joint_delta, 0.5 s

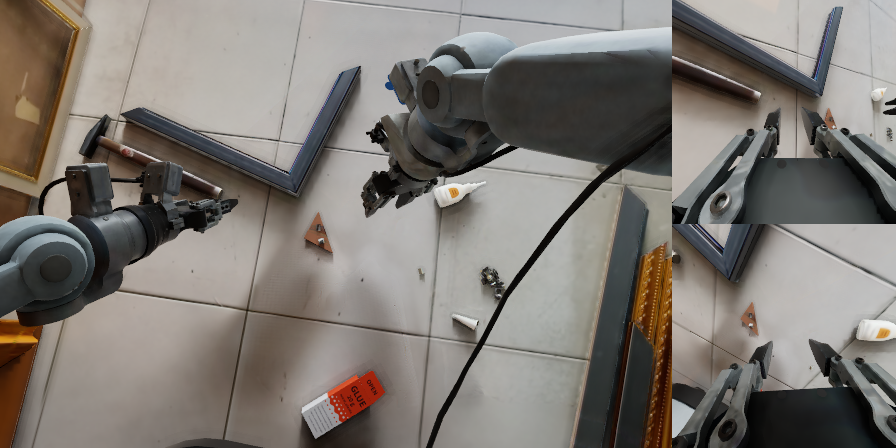R joints 12 82 -107 58 130 -41 1, 422 -31 78, -20 17 -96, 48 -84 -25, 54. L joints 59 -38 20 -90 -87 13 -14, 392 219 73, 49 -32 -81, 6 -92 39, 28. Camera 248 0 737, 20 6 -98, 17 -99 -2

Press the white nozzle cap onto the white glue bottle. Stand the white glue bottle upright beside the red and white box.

R499462496472714502590501 L478476552500655510597499
